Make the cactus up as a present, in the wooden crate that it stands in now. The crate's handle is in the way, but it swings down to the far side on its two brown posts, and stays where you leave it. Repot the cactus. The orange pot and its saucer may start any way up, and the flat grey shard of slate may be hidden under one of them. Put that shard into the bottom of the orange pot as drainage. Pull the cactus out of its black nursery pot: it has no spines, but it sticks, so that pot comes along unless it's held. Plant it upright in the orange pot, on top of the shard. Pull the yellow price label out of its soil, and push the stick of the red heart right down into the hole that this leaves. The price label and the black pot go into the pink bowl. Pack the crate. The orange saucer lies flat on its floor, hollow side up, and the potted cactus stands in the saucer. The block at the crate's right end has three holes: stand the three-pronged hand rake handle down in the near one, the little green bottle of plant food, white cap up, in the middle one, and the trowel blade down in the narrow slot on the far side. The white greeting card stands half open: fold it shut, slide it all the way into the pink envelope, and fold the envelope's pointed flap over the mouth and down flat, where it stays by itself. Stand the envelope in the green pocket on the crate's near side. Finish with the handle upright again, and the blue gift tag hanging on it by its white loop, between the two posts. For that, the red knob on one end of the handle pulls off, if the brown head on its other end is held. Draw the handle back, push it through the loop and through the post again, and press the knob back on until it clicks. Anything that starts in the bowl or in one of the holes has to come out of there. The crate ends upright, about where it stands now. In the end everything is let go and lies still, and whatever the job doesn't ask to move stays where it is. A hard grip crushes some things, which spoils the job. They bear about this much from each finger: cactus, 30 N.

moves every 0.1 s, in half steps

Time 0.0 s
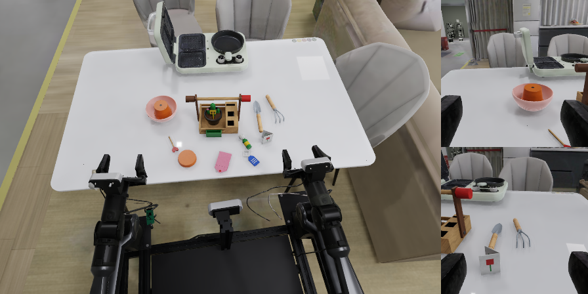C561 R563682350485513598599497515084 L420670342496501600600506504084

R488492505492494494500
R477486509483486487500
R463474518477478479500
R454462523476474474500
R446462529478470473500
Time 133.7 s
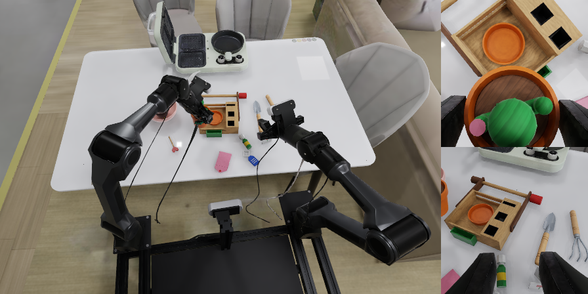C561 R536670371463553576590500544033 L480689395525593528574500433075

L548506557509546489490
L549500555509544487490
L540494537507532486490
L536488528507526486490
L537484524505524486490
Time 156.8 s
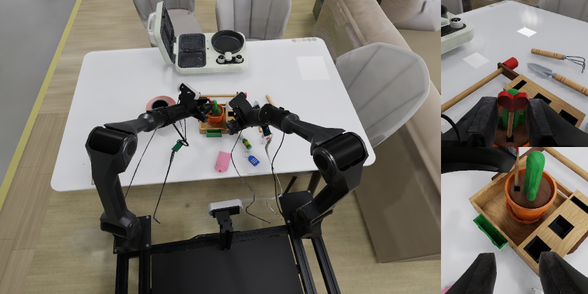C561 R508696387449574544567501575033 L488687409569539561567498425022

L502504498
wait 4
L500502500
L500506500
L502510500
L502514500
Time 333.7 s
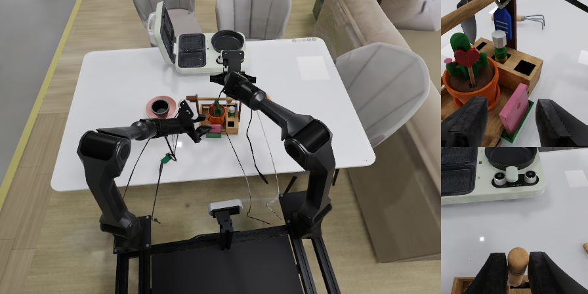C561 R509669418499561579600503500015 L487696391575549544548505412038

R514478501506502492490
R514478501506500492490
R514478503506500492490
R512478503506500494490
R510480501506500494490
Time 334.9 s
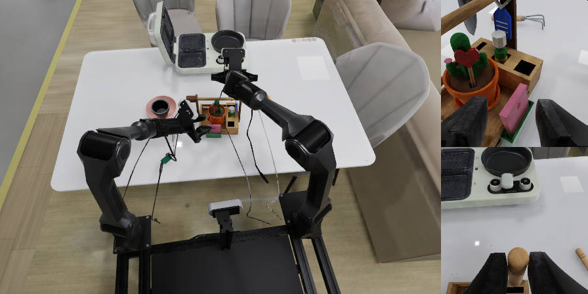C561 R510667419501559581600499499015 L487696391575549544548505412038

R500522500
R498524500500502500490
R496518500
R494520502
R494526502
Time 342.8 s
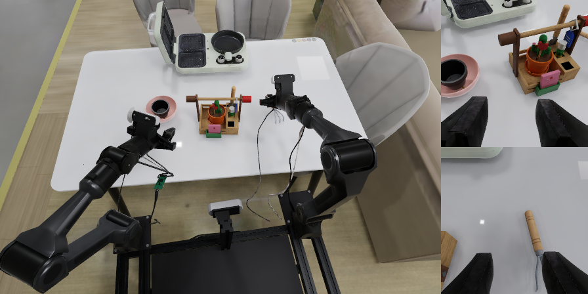C561 R550689409488566574599503514038 L453665365531553579592502462038

R539560555518496495500 L500498500
R537564548518494495500
R528556540518494501500
R516554531516490507500
R509550523513490509500
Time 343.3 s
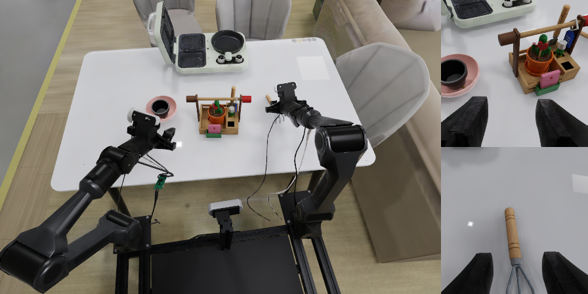C561 R558703415488563577598494520038 L453666365531553579592502462038

R507546518511490511500
R503536514511492511500
R501526512511494513500
R497520510509496515500
R497514508509498515500
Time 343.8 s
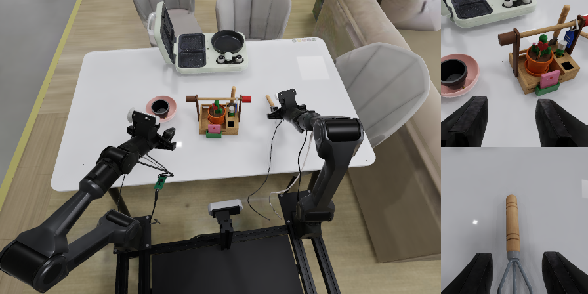C561 R559711416482562576596494528038 L453666365531553579593502462038

R498512506509500515500
R498510506509500515500
R497510508509500515500
R497510508509500515500
R497504508509500515500
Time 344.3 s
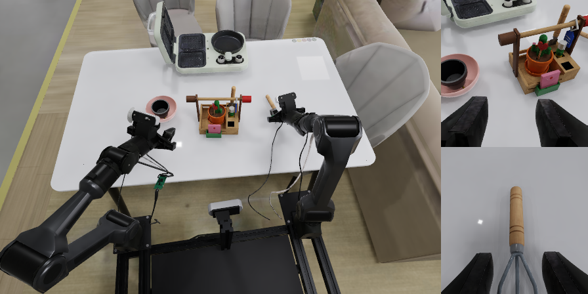C561 R559715415478562576595496531038 L453666365531553579593502462038

R499498508507502512500
R499494508507504512500
R499492510507506514500
R499492510509508515500
R499492510509508515500
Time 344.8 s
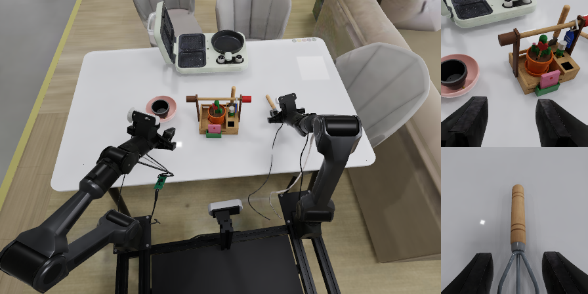C561 R559716415477561576595497531038 L453665365531553579593502462038

R499492508507506510500
R500492506506502506500
R500494504
hold
hold
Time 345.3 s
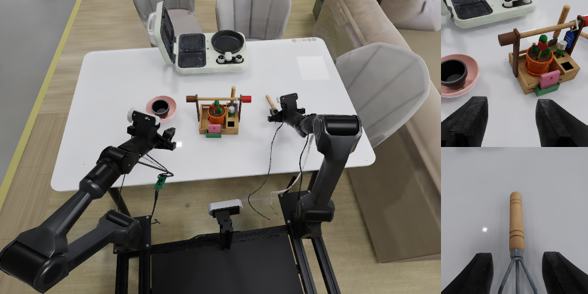C561 R559715416476558578595500530038 L453665365531553579593502462038

hold
hold
R495512518500500500491
R490522535500502500491
R487526547502500500495
R483520549
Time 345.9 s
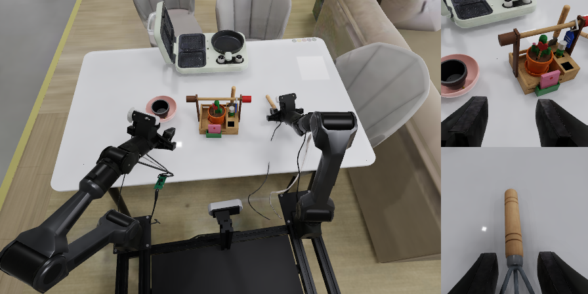C561 R559720421477558578596501528030 L453665365531553579593502462038

R481514543
R484510537
R486500525
R489496513
R492496505
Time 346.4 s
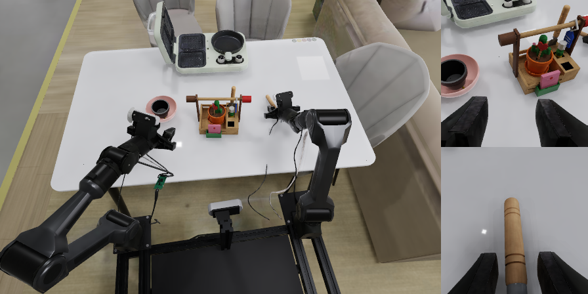C561 R557722426476557578596501528030 L453665365531553579593502462038

R492496503
R492498503
R494498504
R496498502500500498478
R498498502500500498478
R502498500498502498490
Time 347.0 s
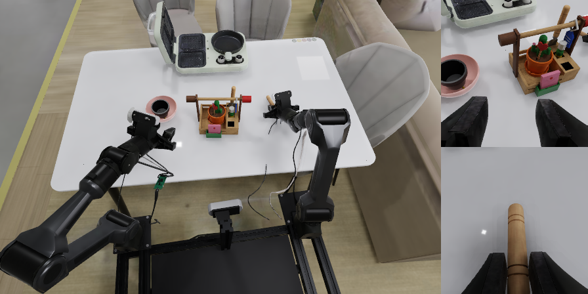C561 R556722426476557579596500529016 L453665365531553579593502462038

R502498498498502500493
R502500498498502500493
R500498498500500500493
R500472498
R500444496
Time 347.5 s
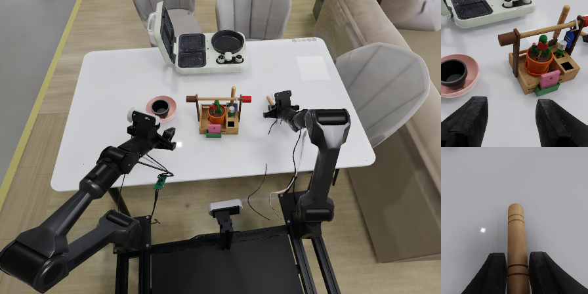C561 R556721426477559578596500528016 L453665365531553579593502462038

R498448498
R496460502
R498480504
R498486504
R498486506
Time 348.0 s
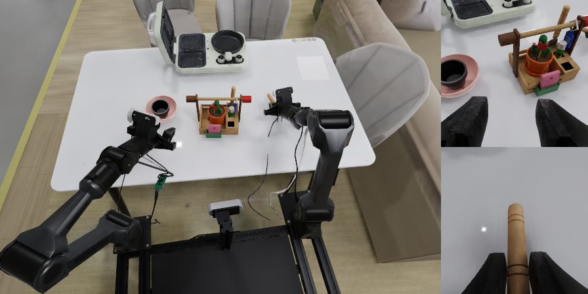C561 R556717425477559577596500528016 L453665365531553579593502462038

R498484506
R498486506
R500488506
R500492504
R500496502
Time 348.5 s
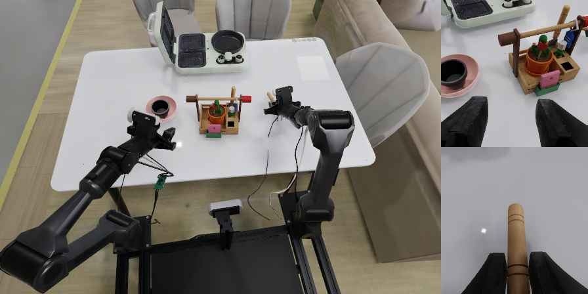C561 R556716426477558578596500529016 L453665365531553579593502462038

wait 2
R494482500503496490490
R486468499505490478490
R478454495506484466490
R473448490507480458490
R471446486505480456490
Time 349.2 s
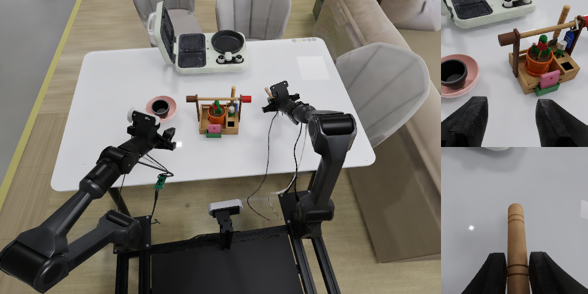C561 R553706426479557579591481538016 L453665365531553579593502462038

R473446482505480454490
R473446476503480456490
R472448472503478456490
R472448468501476456490
R470448464501476454490
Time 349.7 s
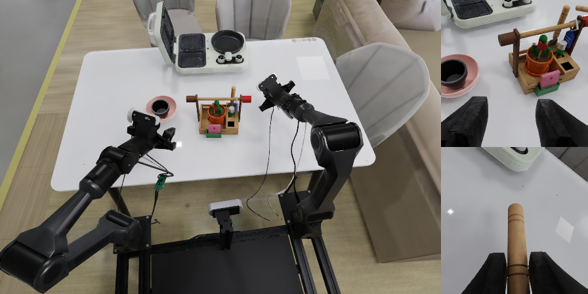C561 R547692422483558579574455549016 L453665365531553579593502462038

R473450458501474452490
R473452454499472452490
R473454448497472454490
R473456444495472456490
R474460440495472458490
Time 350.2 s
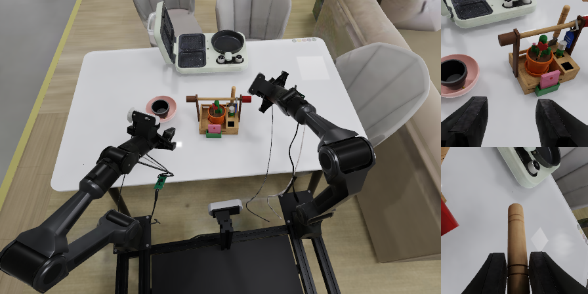C561 R541676413485560578546434559016 L453665365531553579593502462038

R474464438495470458490
R476468434495468458490
R478470432495466458490
R478474428493466457490
R481478427493464457490
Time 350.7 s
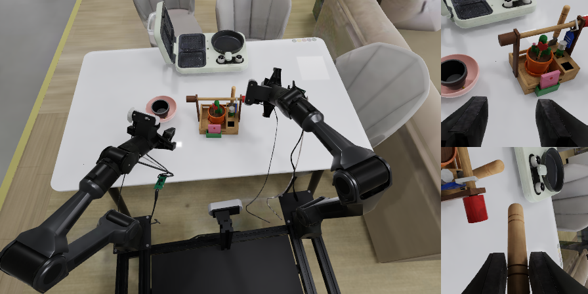C561 R535663399482563576513425565016 L453665365531553579593502462038

R483484425493464459490
R485488427493462459490
R484506443489464459490
R480522461487464457490
R475548486485468453490
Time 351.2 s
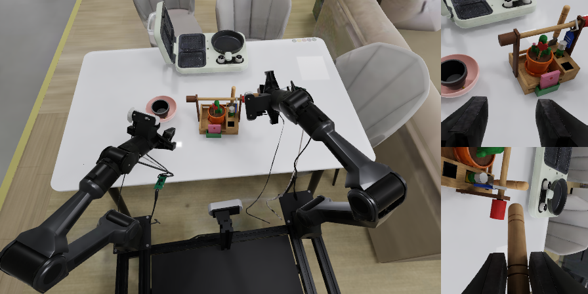C561 R531656386478567571479426564016 L453665365531553579593502462038

R472564506483468451490
R469578520483470449490
R470584524481470447490
R470584524481472445490
R473582522483472445490
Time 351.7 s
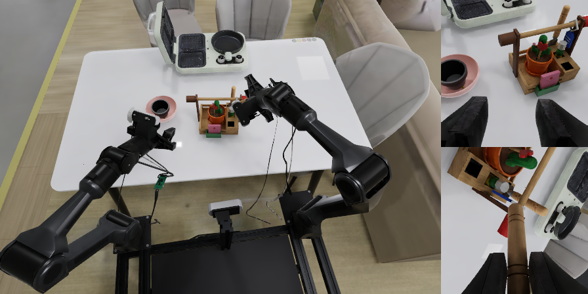C561 R523663389482576562448439560016 L453665365531553579593502462038

R477582521483472445490
R479580521483470445490
R481578519484470443490
R483578517484472443490
R485578517484472443490
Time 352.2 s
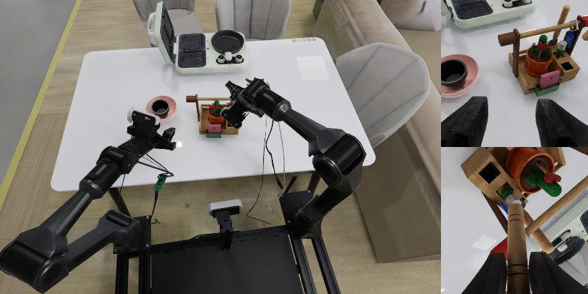C561 R516672393491582556425458550016 L453665365531553579593502462038

R487574515484472443490
R499560508487480455490
R506554504489484457490
R508548504489486459490
R508548504489486459490
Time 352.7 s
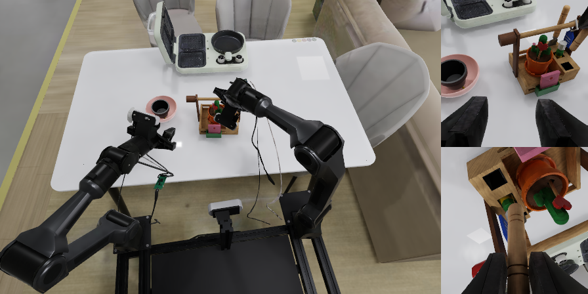C561 R510679397499586552411476539016 L453665365531553579593502462038

R512546501488488461490
R516542499490490463490
R518540499490492465490
R520538499490492465490
R520536497490492465490
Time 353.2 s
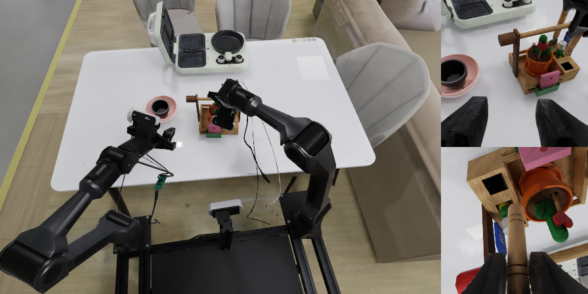C561 R506683399505587550406487531016 L453665365531553579593502462038

R522534495492492465490
R526528494494496470490
R528524494494498474490
R530522494493500478490
R533520492493502478490
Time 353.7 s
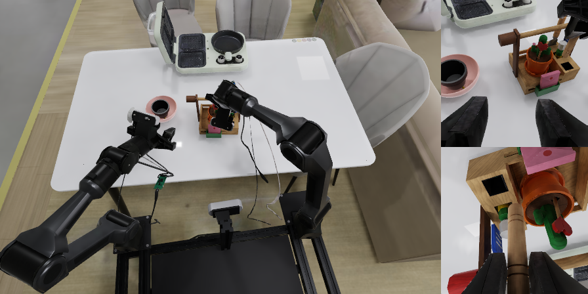C561 R505685399506587550404491528016 L453665365531553579593502462038

R533522492493502478490
R533522492493502478490
R527518492493502482490
R518512493495502488490
R512508495497500492490
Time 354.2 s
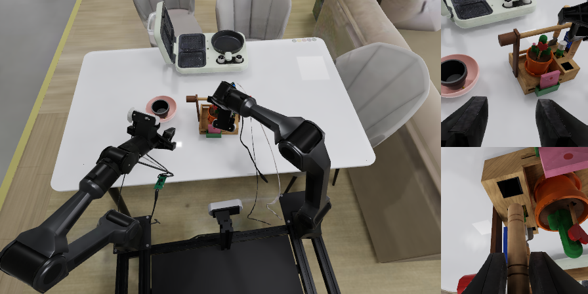C561 R508687399513587548404499528016 L453665365531553579593502462038

R506504496
R504502498
R502502498
hold
hold
R500514498
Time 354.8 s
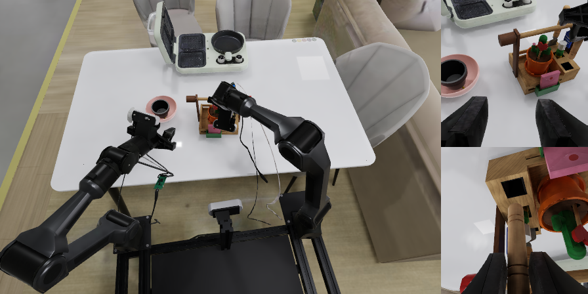C561 R509687398514587547404501528016 L453665365531553579593502462038

R500526498
R498530500
R494530502
R494522504
R494516504
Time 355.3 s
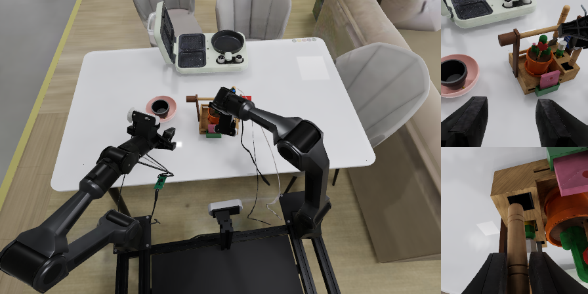C561 R510693397516587546404503528016 L453665365531553579593502462038

R494508504
R494502504
R494504504
R494508502
R496514502
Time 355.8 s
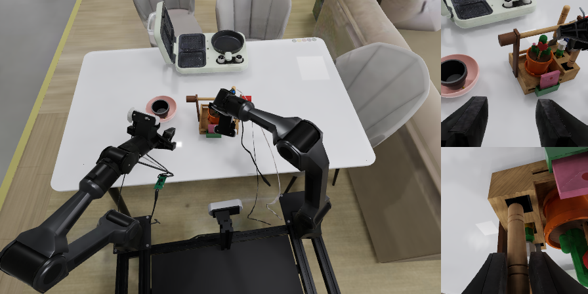C561 R509694397516587547404502528016 L453665365531553579593502462038

R496518502
R496528502
R496534504
R498526502
R498526502
